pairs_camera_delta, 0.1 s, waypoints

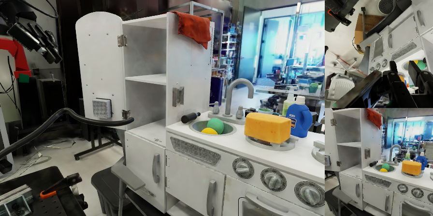R -289 -132 528, 60 79 13, 10 -23 97, 24. Camera 253, 0 -97 -26

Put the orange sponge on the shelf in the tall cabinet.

position x=+39 y=+8 z=-3 rotation rx=+1.2 ry=+1.3 rz=-0.7 grip=-24
